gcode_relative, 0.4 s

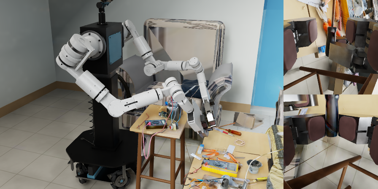R 687 -48 91, 31 63 -71, 17 -77 -62, 16. L 721 -21 129, 29 -78 -55, -26 -61 75, 58. Base. Camera 765 -1813 956, -25 90 -34, 96 27 0

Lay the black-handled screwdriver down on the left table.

T1 G91 G1 X0.0 Y0.0 Z0.0 A0.0 B0.0 C0.0 S14.6
T2 G91 G1 X-2.3 Y-3.6 Z2.1 A-0.1 B0.0 C-0.3 S57.7
